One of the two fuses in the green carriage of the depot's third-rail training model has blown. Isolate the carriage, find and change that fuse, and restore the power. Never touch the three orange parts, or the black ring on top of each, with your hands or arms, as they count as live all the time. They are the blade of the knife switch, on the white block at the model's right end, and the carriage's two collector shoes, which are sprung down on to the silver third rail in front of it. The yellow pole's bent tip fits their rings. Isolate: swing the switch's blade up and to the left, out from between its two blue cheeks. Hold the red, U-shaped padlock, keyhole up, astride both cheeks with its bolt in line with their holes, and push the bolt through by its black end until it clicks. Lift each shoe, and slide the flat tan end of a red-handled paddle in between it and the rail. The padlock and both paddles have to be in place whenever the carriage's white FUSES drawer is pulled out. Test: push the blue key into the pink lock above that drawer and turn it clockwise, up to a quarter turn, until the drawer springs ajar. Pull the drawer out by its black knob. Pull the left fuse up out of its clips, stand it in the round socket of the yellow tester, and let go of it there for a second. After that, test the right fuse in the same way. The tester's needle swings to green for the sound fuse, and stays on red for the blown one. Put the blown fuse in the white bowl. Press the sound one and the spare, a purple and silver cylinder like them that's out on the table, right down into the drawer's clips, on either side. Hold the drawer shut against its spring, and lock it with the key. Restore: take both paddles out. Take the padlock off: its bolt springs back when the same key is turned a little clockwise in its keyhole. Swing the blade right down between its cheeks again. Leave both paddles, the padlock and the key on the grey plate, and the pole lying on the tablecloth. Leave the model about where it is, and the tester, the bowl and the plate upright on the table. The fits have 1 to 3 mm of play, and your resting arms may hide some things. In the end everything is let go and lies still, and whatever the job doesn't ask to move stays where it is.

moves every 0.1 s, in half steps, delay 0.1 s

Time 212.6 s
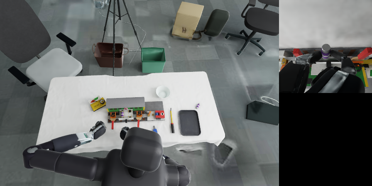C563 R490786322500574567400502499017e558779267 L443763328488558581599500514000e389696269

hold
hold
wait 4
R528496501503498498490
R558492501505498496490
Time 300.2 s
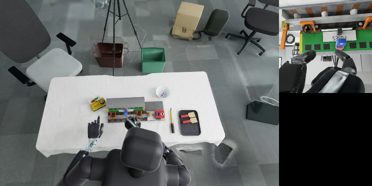C563 R497766339499550586400498500040e563775278 L443761333492555583483417553054e409745234

R470512510502492493500
R477508510501494494500
R479506509500494497500
R483506508
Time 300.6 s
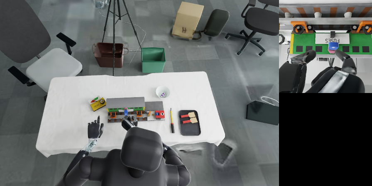C563 R491769341497550587400502495040e560773282 L443761333492555583483417553054e409745234

R488504504500498497500
R488504504502496496500e503490518
R489504506e504488519
R492504506500498497500
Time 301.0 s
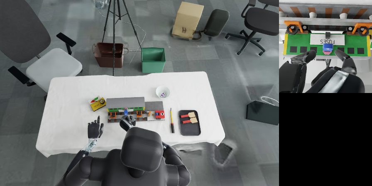C563 R488770342495549587400504492040e559772284 L443761333492555583483417553054e409745234

R492504503
R494502502
hold
hold
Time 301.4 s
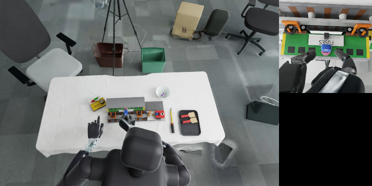C563 R487770343495549587400505491040e559771286 L443761333492555583483417553054e409745234

hold
R499508516
R499516531
R501514532
R501508524
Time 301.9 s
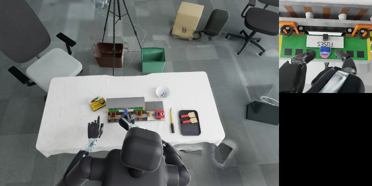C563 R487772346494550587401504491040e559770287 L443761333492555583483417553054e409745234

R500506520
R502508519
R501504512502500499477e507490512
R502500506502500499477e507492510
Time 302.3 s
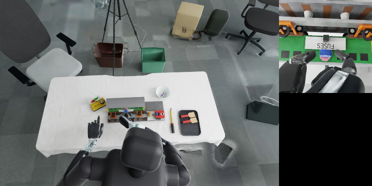C563 R486774350494549587401504491038e559769289 L443761333492555583483417553054e409745234

R502500503502500499491
hold
hold
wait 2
R503500500500500500478
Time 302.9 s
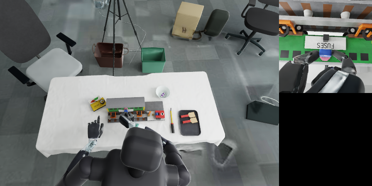C563 R486774350494549587401505491026e559768290 L443761333492555583483417553054e409745234

R503500500500500500478
R500500500499502498480
R500500500500502500480
R500500500500500500480
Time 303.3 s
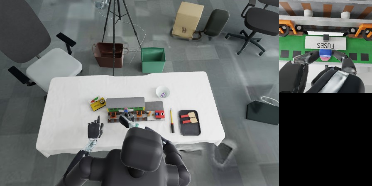C563 R486774350495549587401505491025e559768290 L443761333492555583483417553054e409745234

R502500489
R503502478
R502502473
R501502484
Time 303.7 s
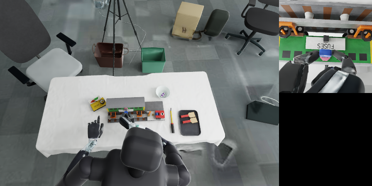C563 R487774347494549587401505491025e560769289 L443761333492555583483417553054e409745234

R502500489
R500498487
R499500486
R498500484
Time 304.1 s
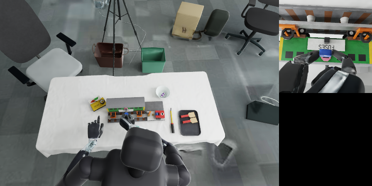C563 R487775345495549587401505491025e561770287 L443761333492555583483417553054e409745234

R498498484
R498498484
R500500490
R499500496
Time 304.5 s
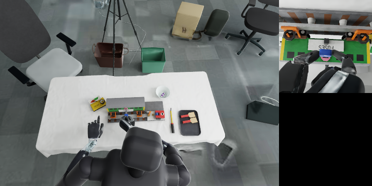C563 R488775343495549587401505491025e561771286 L443761333492555583483417553054e409745234

R498498497
R498496497
R496496498
R496498498
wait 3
R527498489492506506490
R557498479485512514490
R567500479482512516490
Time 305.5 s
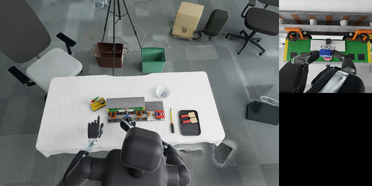C563 R493774340495553585400500495025e564772282 L443761333492555583483417553055e409745234

R567502479482512516490
R567500479482514516490
R563500480484514515490
R564498482484514515490
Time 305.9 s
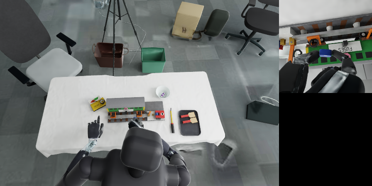C563 R506774336496563578401488505025e572775273 L443761333492555583483417553055e409745234

R570498482482514516490
R560500487484512515490
R562500488484514515490
R569498488480516517490
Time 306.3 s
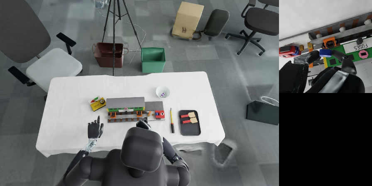C563 R519773333495572570404478516025e577776264 L443761333492555583483417553055e409745234

R557498492485514514490e535490476
R556498498485514514490e537486482
R567496499480518517490
R551496501487514512490
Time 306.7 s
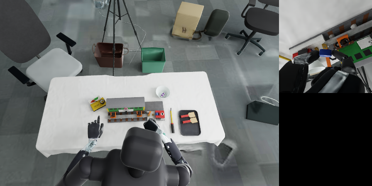C563 R531773332493580560410470530025e583774259 L443761333492555583483417553055e409745234

R547494509487516512490e528486497
R559492518480520520490e535480503
R564492532480524520490
R553492537479524519490
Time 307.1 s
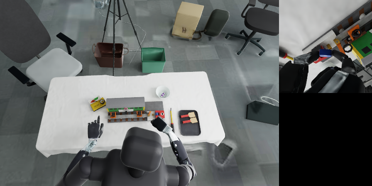C563 R541772334490585552417464543025e588772258 L443761333492555583483417553055e409745234

R541492534479522521490e527478529
R534490532478522524490e535472529
R533492530477520520490
R526494528476520521490
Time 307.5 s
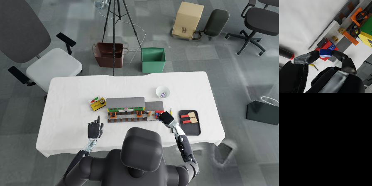C563 R549770340483591539432461562025e592768263 L443761333492555583483417553055e409745234

R521494527477520523490e524476525
R519494525477520523490e533470523
R517494522477518523490
R514494522477518523490
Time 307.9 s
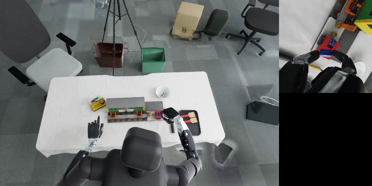C563 R553769345470592524450464579025e596764268 L443761333492555583483417553055e409745234

R513494520477518523490e519476518
R513496520477518523490e519476518
R511496522477518523490
R510496520477518523490
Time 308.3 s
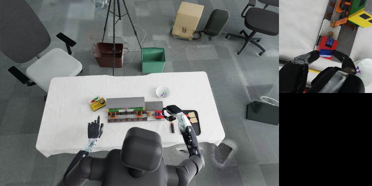C563 R555769349456589512467472590025e598760272 L443761333492555583483417553055e409745234

R509496518475518524490e509484516
R510496520475518524490e511482514
R511496522477518523490
R510496520477518523490
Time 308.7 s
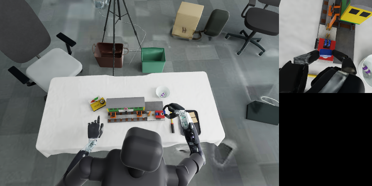C563 R556768353442581503483484597025e599758275 L443761333492555583483417553055e409745234

R505504514485514516490
R503510508493508508490e514482502
R501512504495504506490e521478501
R505514504494504502490
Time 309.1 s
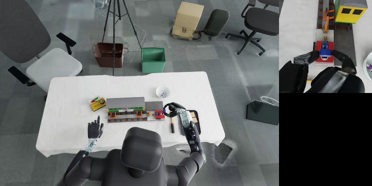C563 R557769354435576501491491599025e599757276 L443761333492555583483417553055e409745234

R502512503495504504490
R501512504495504504490
R501508504e518476504
R501504502e520476503
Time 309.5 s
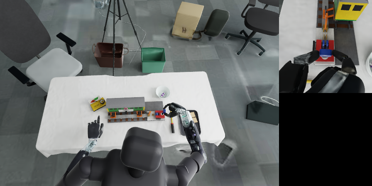C563 R556772355433574499492494600025e601755276 L443761333492555583483417553055e409745234

R507500502
hold
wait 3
R501506502
R500510500
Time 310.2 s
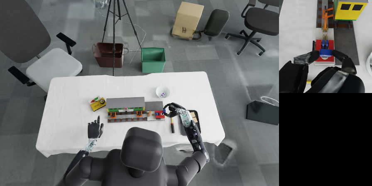C563 R557772355434575500493494600025e602753277 L443761333492555583483417553055e409745234

R497512500
R497514500e512482503
R499514498e515478504
R504506499
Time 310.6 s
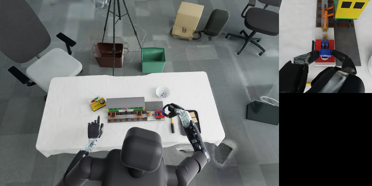C563 R556775355434575500493494600025e603752277 L443761333492555583483417553055e409745234

R500506500
R498510501
R500508500e507488502
R500508500e510484503
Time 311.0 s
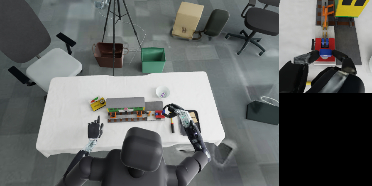C563 R556776355433574500493495600025e604751277 L443761333492555583483417553055e409745234

R501510502
R500506500
R500506500
R499510498
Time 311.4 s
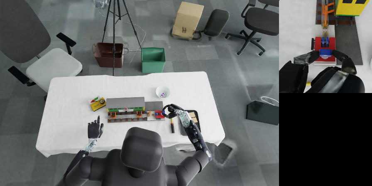C563 R556777355434575500493494600025e605749278 L443761333492555583483417553055e409745234

R499510498
R500506500
R500500500
hold
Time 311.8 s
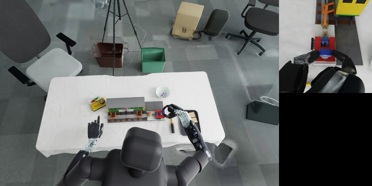C563 R556778355433575500493494600025e605750277 L443761333492555583483417553055e409745234

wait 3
R500500500
R499500498498516501490
R499500498497532502490
R500500497496536501490
R500500497496538501490
R500500497497538500490
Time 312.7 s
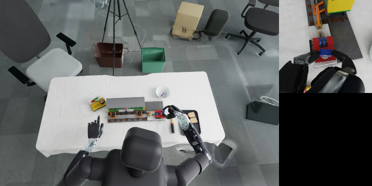C563 R556778355435575513516497599025e605752274 L443761333492555583483417553055e409745234

R499500498497538500490
R498500497498508501490
R496498498502478503490
R502498503503472500490
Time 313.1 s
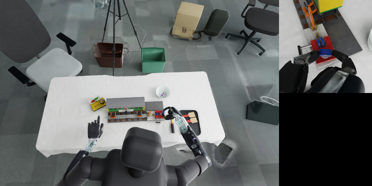C563 R555778355437575520529498596025e604754271 L443761333492555583483417553055e409745234

R502498503504472499490
R502498503504472499490
R502498503504472499490
R505480504503484500490
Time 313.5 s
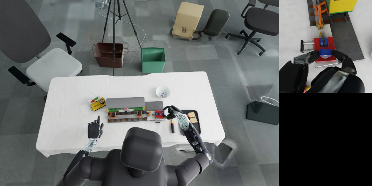C563 R556778355433574508508496600025e605751274 L443761333492555583483417553055e409745234

R507462502
R505452504
R504452502
R502470503
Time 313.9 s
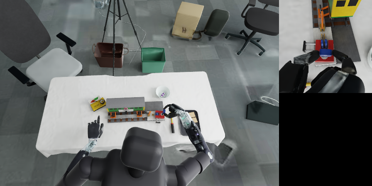C563 R557771355433574505503496600025e606748276 L443761333492555583483417553055e409745234

R501490502
hold
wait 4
R520506483516494501490
R541514464531488501490
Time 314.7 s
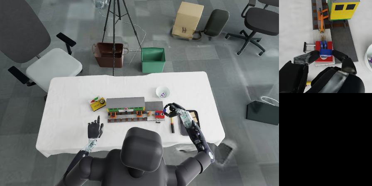C563 R558769354432573508501490599025e608746273 L443761333492555583483417553055e409745234

R552524453532490493490
R553526450531492484490
R531516469516496491490
R527516472511498484490
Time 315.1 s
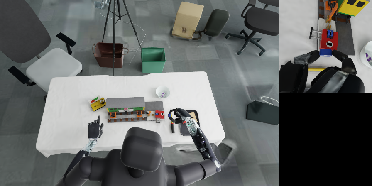C563 R568774346436575519494470595025e613743262 L443761333492555583483417553055e409745234

R535516466521496474490
R540520460520498467490
R534518462516500465490
R532516466512500463490
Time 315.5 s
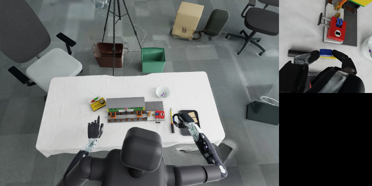C563 R574776340451582529486460590025e616738256 L443761333492555583483417553055e409745234

R530516470509502463490
R528516474509502463490
R526516475508500464490
R526514478507498462490
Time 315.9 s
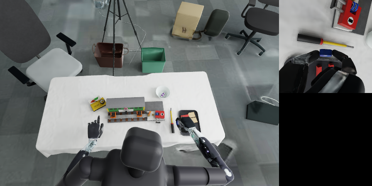C563 R581779334478590537474458587025e619729251 L443761333492555583483417553055e409745234

R525514483504498462490
R523514487503498460490
R523512490501498462490
R522510496499498463490
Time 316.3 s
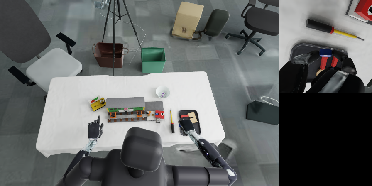C563 R586782331504592539462465586025e620724251 L443761333492555583483417553055e409745234

R523510500498498461490
R521508504497498462490
R519508506498498464490
R519508508498498464490
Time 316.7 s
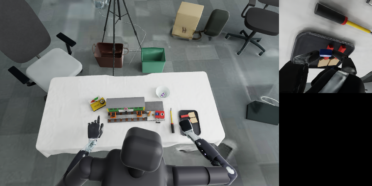C563 R591784331530588537452480586025e620725254 L443761333492555583483417553055e409745234

R520510510497498462490
R520514510497498462490
R519520508497498462490
R512526506497498477490
